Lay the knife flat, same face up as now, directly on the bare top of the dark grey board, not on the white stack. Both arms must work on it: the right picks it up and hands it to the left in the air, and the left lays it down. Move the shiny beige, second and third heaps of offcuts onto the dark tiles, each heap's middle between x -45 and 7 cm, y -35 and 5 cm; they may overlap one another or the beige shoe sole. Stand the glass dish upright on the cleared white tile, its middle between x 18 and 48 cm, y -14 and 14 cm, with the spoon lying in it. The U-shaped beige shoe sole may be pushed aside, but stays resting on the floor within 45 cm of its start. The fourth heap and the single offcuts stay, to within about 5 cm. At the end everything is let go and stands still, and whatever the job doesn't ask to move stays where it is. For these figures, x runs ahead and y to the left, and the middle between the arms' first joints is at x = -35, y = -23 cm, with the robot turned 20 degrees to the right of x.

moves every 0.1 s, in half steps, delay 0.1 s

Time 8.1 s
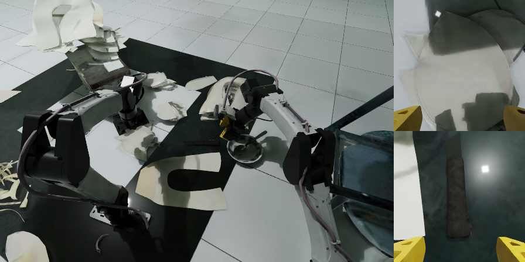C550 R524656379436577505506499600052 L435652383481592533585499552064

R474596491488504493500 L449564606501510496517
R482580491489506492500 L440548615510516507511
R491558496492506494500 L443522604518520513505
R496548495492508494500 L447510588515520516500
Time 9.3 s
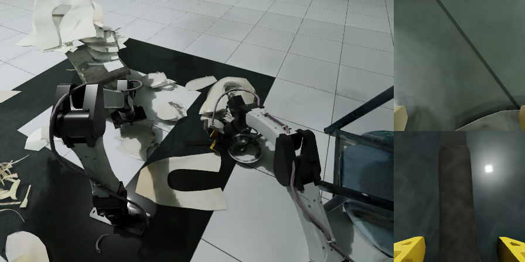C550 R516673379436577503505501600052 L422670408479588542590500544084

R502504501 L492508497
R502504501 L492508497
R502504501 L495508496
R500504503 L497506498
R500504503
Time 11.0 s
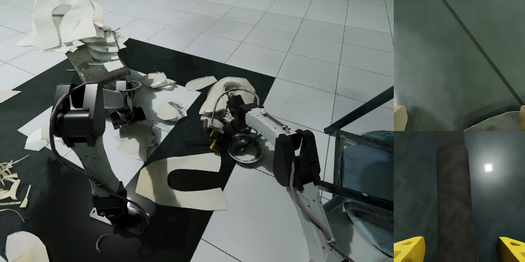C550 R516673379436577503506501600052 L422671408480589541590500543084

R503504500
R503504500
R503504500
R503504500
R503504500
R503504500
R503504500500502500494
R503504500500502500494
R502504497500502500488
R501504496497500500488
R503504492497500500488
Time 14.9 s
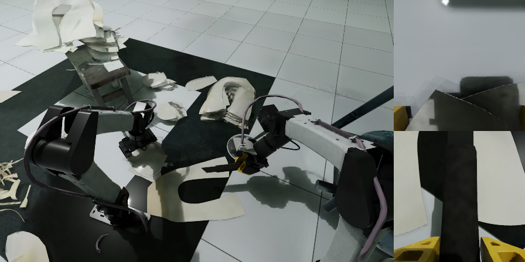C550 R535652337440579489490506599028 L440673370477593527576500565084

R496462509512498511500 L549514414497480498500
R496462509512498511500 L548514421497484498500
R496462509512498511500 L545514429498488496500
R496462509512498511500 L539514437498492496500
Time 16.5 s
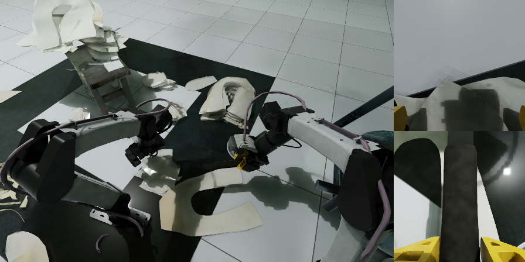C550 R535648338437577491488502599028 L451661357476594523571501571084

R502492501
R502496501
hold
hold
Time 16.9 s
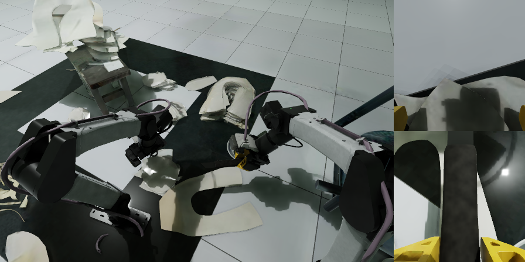C550 R535647338437577492489501599028 L451661357476595522571501570084

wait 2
L504470495504502498500
L510440493506502495500
L521422498513512490500
L537418507519524481500
L545444496521542481500
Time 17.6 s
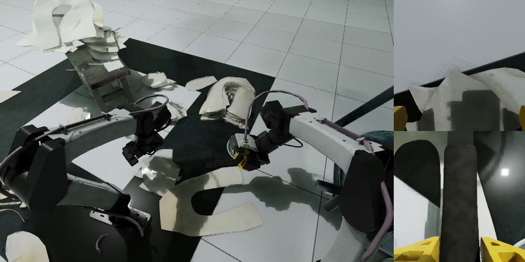C550 R535647339437577492489501599028 L451654354478595524573500568084

L551464488523558482500
L559472481528570486500
L561480475530576490500
L563480475530578493494
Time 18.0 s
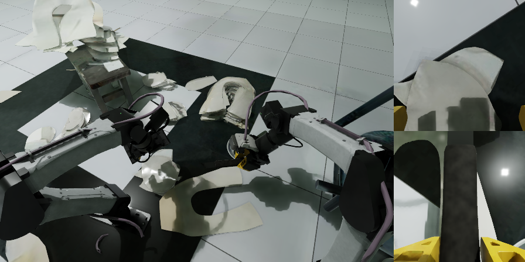C550 R535647339437577492489501599028 L459647353498591542588482544084

L562480474531580495494
L563484472530580497495
L563486469530582500500
L565488466530584500500
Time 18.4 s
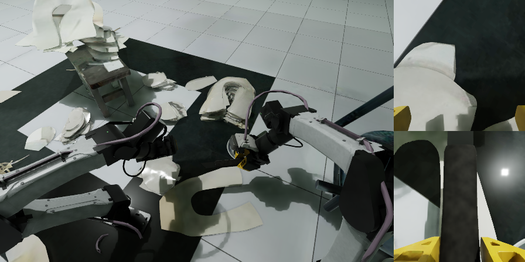C550 R535647339437577492489501599028 L470643350524581554596471501077

L565488463529586501500
L570490459529588501495
L572492456529590501495
L574504457526590502495
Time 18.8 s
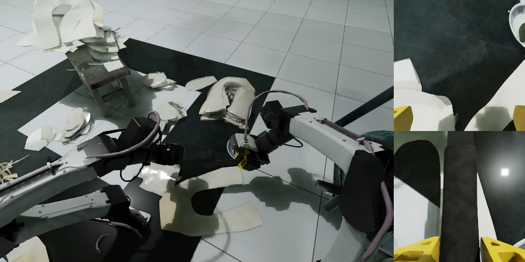C550 R535647339437577492489501599028 L482639346551569552584472454073

L574516457522590504500
L579516454524590501500
L583516452527590497500
L590516449530588493500
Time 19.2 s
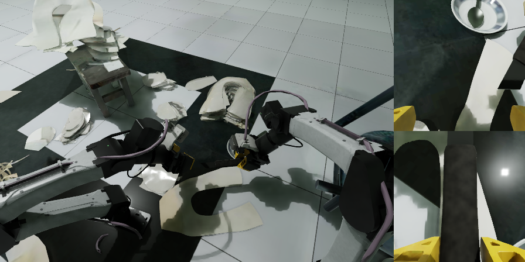C550 R535647339437577492489501599028 L493640342568563537561480423071

L598520445533588489500
L593532452530576490500
L588540458527566490500
L576528474520542493500
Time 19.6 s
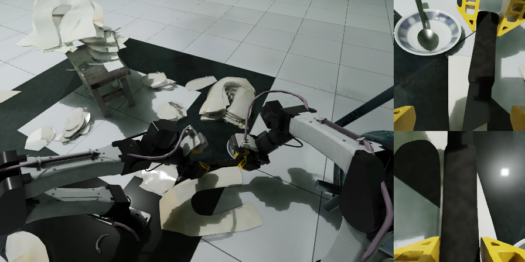C550 R535647339437577492489501599028 L511643339584552516523494403071

L570516487514524495500
L553508492508514496500
L544502498504508495500
L530488503505504494500
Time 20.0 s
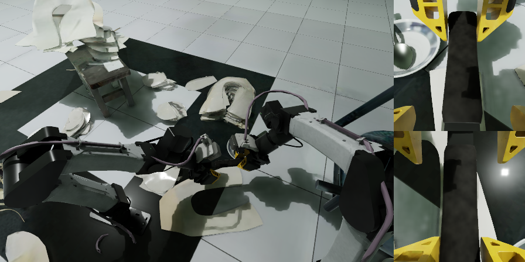C550 R535647339437577492489501599028 L519649337585552509512498401071

L523480502505502494500
L518476503505502494500
L518476503505502494500
L518476503505500494500
L515476503505500494500
L515476503505500494500
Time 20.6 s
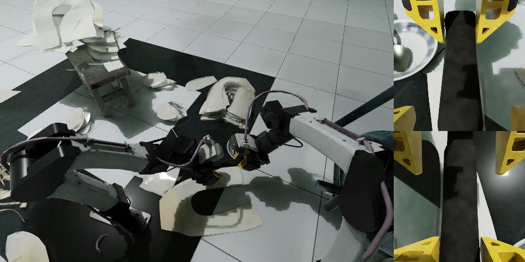C550 R535647339437577492489501599028 L520650337585552509512498401071

L515476503505502494500
L515476503503502492500
L515476503503502492500
L515476503503502492500
L515476503503502492500
L515478503503502492500
L512482501
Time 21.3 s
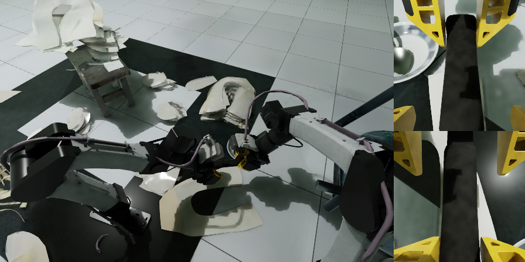C550 R535647339437577492489501599028 L521649337586551510512499401071

L510486500
L510486500
L510486500
L510486500
L510486500
L508488499
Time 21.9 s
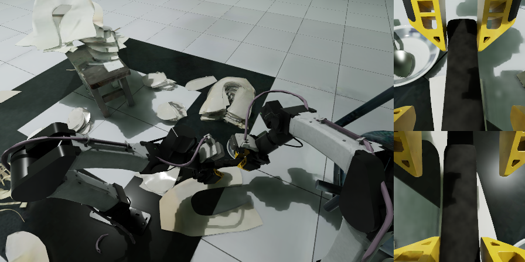C550 R535647339437577492489501599028 L521648337586550510512499401071

L505492496
L502496497
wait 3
L501498498500500500495
L501498498500500500495
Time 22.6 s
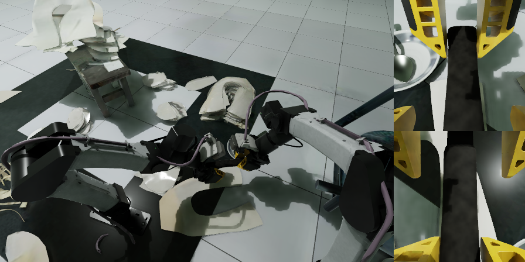C550 R535647339437577492489501599028 L522647337587549510511500401068

L501498498500500500490
L501500498500500500490
L500500497500500500490
L498500499500500500490
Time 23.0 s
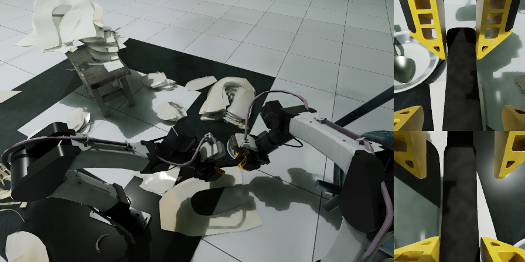C550 R535647339437577492489501599028 L522647337587549510511500401056

L500500500500500500490
L498500499500500500490
L498500499500500500490
L500500500500500500490
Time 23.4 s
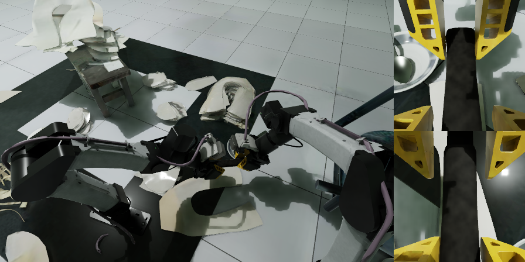C550 R535647339437577492489501599028 L522647337587549510511500401041

L498500499500500500490
L498500499500500500490
L500500500500500500490
L498500499500500500490
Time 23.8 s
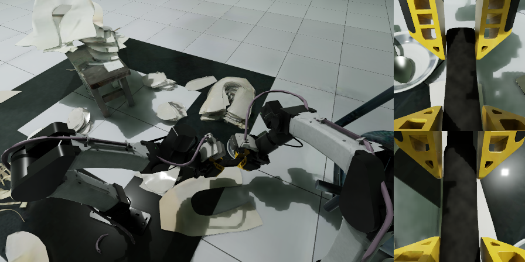C550 R535647339437577492489501599028 L522647337587549510511500401028

L500500500500500500495
L500500500500500500495
L498500499500500500495
L498500499500500500505
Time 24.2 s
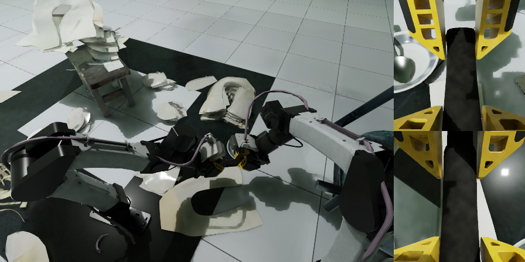C550 R535647339437577492489501599028 L522647337587549510511500401028

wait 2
R500500500500500500523
R500500500500500500523
R500500500500500500513
hold
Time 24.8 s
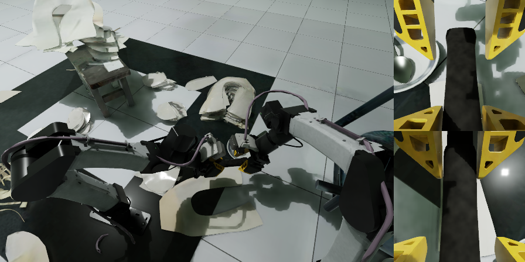C550 R535647339437577492489501599049 L522647337587549510511500401028

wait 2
R521472505504500501500 L469504495
R543444509509502502500 L438506489
R573424512506518495512 L418500504499486502500
R591416508502534487512 L415494524498472503500
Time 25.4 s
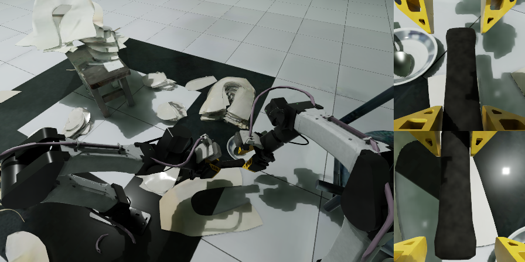C550 R540642339437577493491502600052 L517646336587549510512499401028

R600428489494552478518 L416462557502452501500
R605448473483566470513 L411438583504434498500
R603460462478578469516 L404428603504420498500
R601468460477586468511 L402420612502414497500
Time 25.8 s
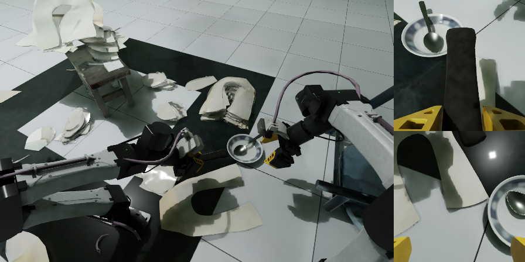C550 R557627337444583509522504598078 L501640343580551531537499407028

R599476456477592471515 L400420612501408496500
R599482454476596475510 L395424609500406497500
R596486454478598479505 L392436609496404502500
R596486454480600483500 L390448612494402505500
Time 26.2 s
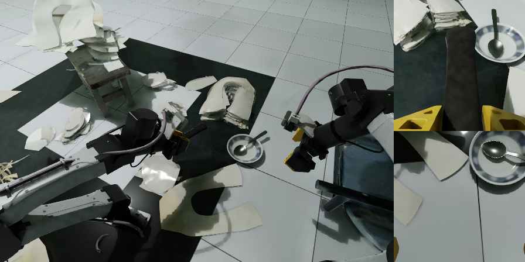C550 R570619331460588525558504582093 L489630356563552557568498427028

R593486455483600485500 L385446609495402504500
R593486455487602488500 L380444603496402502500
R592476459494602491500 L374438596498402499500
R596466461500602493500 L371426594504402498500
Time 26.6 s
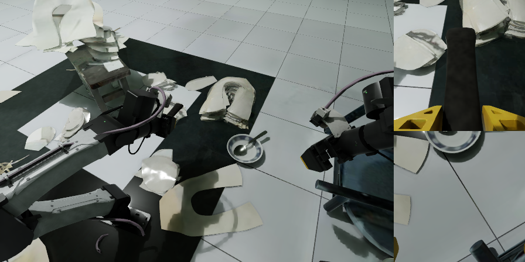C550 R583612325479590538589501545093 L473623371530559575594498465028

R597466460502602494500 L368430591504402501500
R597464460504602495500 L364436586503402502500
R596462461506596495500 L359438583505404504500
R592462463508592496500 L356438580508404506500
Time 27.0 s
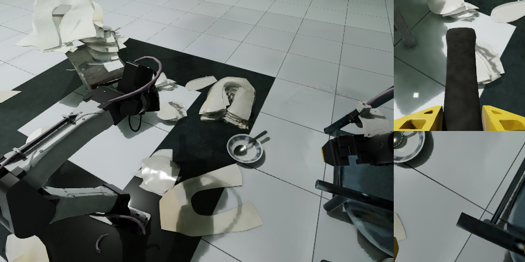C550 R596605319500589545600500499093 L456613385493561579599499510028

R577470470505574496500 L350442578511406508500
R563476475504560495500 L347446576513408512500
R541498488497536498500 L341456574514414515500
R527516500491520498500 L339462573514416518500
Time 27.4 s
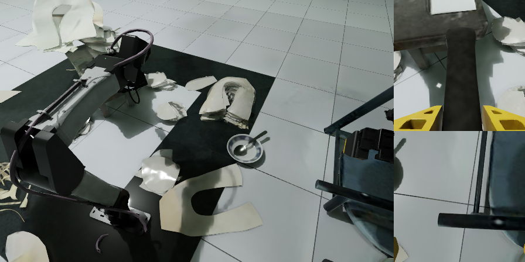C550 R605600315516587546594501465093 L435605400458560568585500552028

R518520503491512498500 L350476566514428518500
R516520505491510498500 L362486559516438519500
R514516501492508497500 L384496549511460516500
R514516501492508497500 L399500542504478511500
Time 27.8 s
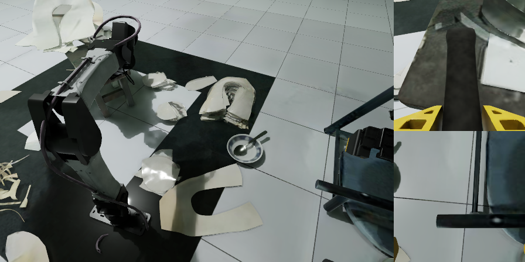C550 R606600315517588545592502462093 L414604413435553554564500577028

R514516501492508497500 L411506536498488509500
R514516501492508497500 L417512538497494508500
R514516501492508497500 L437536528490496507500
R514516501491508496500 L452558514484498505500
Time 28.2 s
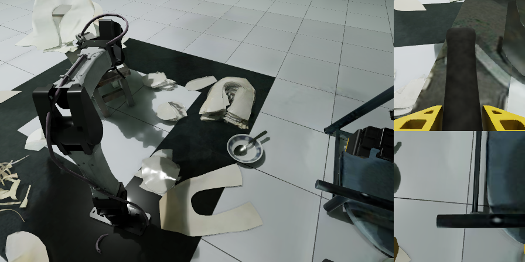C550 R606600315517588545592502462093 L401605420430549551558498581028

R514516501491506496500 L469556505486498505500
R514516501492506497500 L478554496488498503500
R514516501492506497500 L480536487492496504500
R514516501492506497500 L480514480498496503500
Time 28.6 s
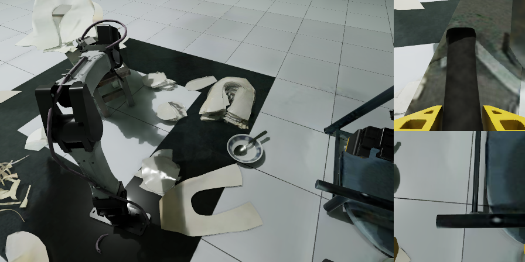C550 R606600315517588545592502461093 L399609422431550552559499580028

R514516501492506497500 L482508487498494506500
R514516501492506497500 L488510493496494505500
R514516501492506497500 L486508495496494505520
R512514501492506497500 L485508494496494505520
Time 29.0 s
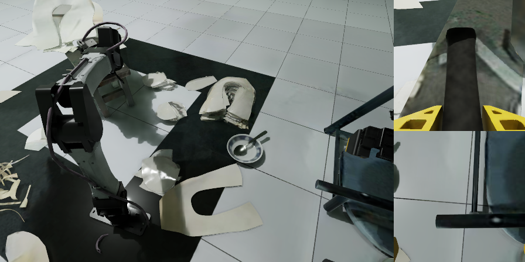C550 R607601315517588545592502461093 L399610422431550552560499580032

R510512500495504496500 L483508493495494504512
R506508499 L485510494495494504500
R503508500 L485510494495494504500
R501506498 L486510492495494504500
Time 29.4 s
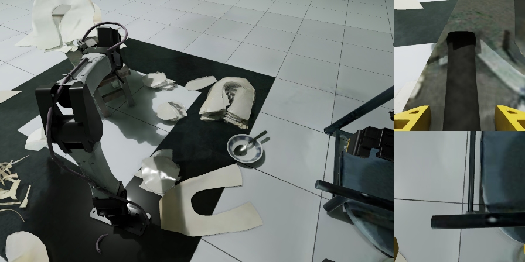C550 R608601315519588543591500459093 L399610422430549552559499580047

R500506500 L486510492495494504500
R500506500 L485510494495494504500
R500506500 L485510494495494504500
R500506500 L485510494495494504500
R500506500 L485510494495494504500
R500506500 L485510494495494504500
R500504500 L488510493495494504500
L488508493495494504500
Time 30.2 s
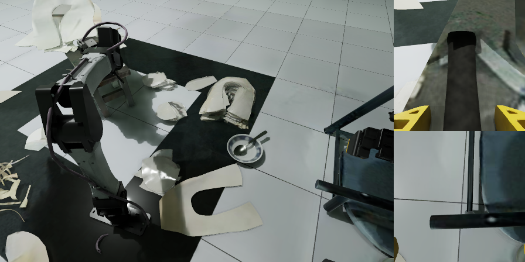C550 R608602315519589542591499459093 L399610422430549552559499581047

L488508496496496505500
L490508497
L491508498
L491510498
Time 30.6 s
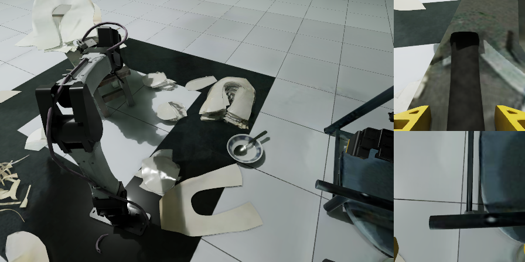C550 R608602315520589542591499459093 L399610421429549551559500581047

L491510498
L491510498
L491510498
L491510498
L492510497
L495510496
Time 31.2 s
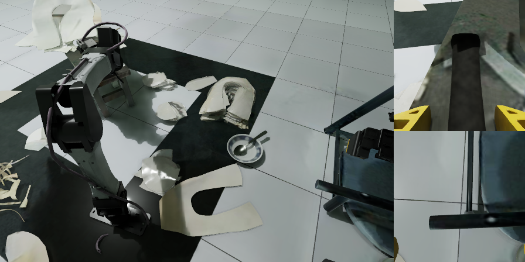C550 R608602315520589542591499459093 L398610421429548551558500581047

L497510498
L498510499
L498510499
L500510497
L500510497
L500510497
L500510497
L510476487501498498500
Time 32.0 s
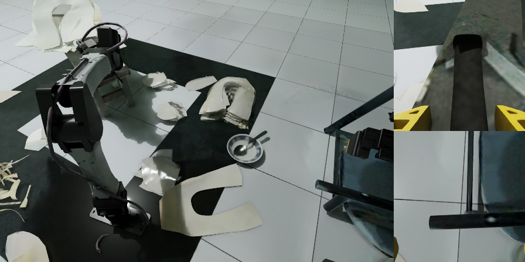C550 R608602315520589542591499459093 L398610421428548550558501582047

L519442477504498498500
L519428474500504497500
L514416478500510497500
L497422460489524492500
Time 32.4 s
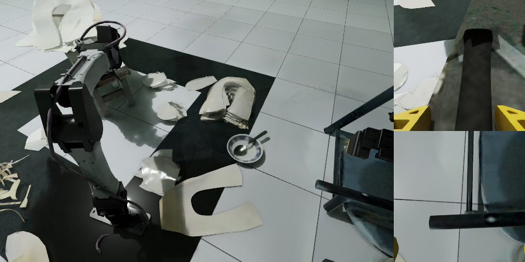C550 R608602315520589542591499459093 L398607417428553545557509582047

L481430441480536487500
L457458421470548480500
L447480411466556475500
L445504420467564473512
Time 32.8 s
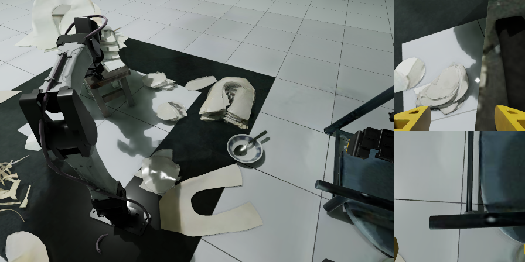C550 R608602315520589542591499459093 L390605405437565541566518573047

L448524432469572472512
L446552458468576469518
L444570478468578469513
L448588509469578467518
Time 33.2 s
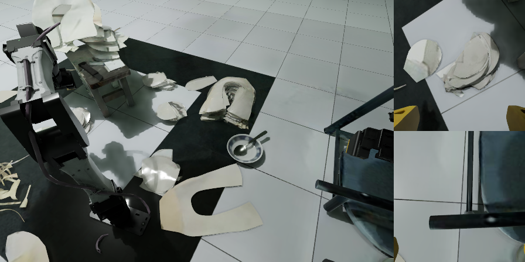C550 R608602315520589542591499459093 L372614389461585536586520548070

L455596524469576467513
L468594541471574469517
L474590553476570472511
L486582562484564478505
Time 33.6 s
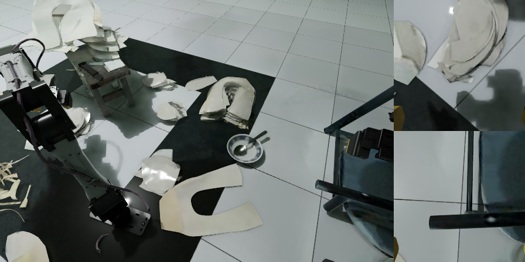C550 R608602315520589542591499459093 L363633390487597521598510518091

L496576562489556482500
L503552550498542489500
L506534542508528493500
L509506532511518496500
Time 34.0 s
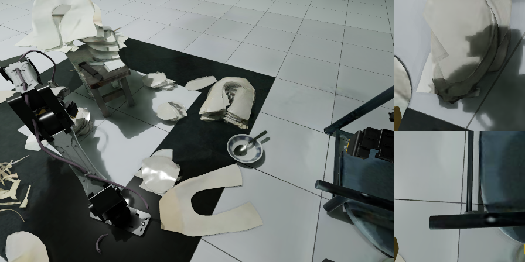C550 R608602315520589542591499459093 L360649395500599510600500494093

L514492525511510496500
L516492522509506494500
L516492522509504494500
L515492521509504494500
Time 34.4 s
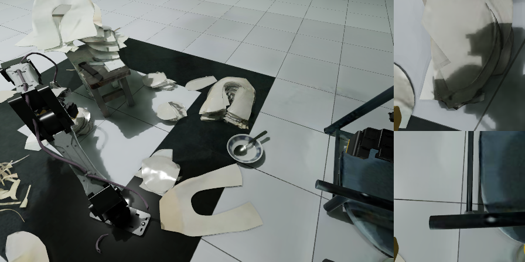C550 R608602315520589542591499459093 L360650396500599511599501489093

L515492521509504494500
L515492521509504494500
L515492521509504494500
L515492521509504494500
L513492520508502496500
L511492518508502496500
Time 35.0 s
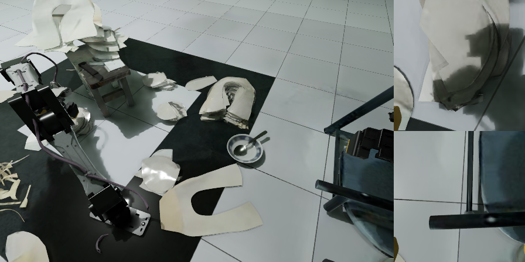C550 R608602315520589542591499459093 L360650396501599512599500489093

L511492518508502496500
L511492518508502496500
L510492517507502498500
L510492517507502498500
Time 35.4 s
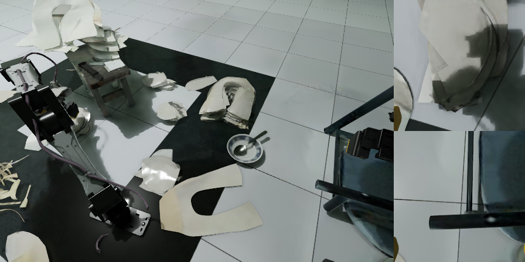C550 R608602315520589542591499459093 L360650396502599512599500489093

L511492516507502498500
L511492516507502498500
L511492516505502496500
L512492514505502496500
L512492514505502496500
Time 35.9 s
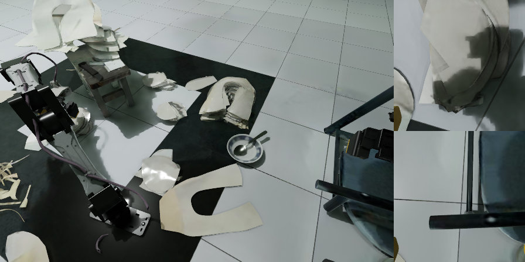C550 R608602315520589542591499459093 L360650397501599513599500489093

L512492514505502496500
L512492514505502496500
L512492514505502496500
L512492514505502496500
L512492514505502496500
L510494513
L508496509
L506498505
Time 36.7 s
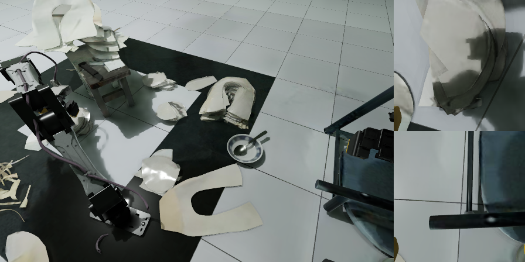C550 R608602315520589542591499459093 L361649398502599515599499488093

L505500504
L503500502
L510530507498500496500
L516560512495498494500
L518586516493498492500
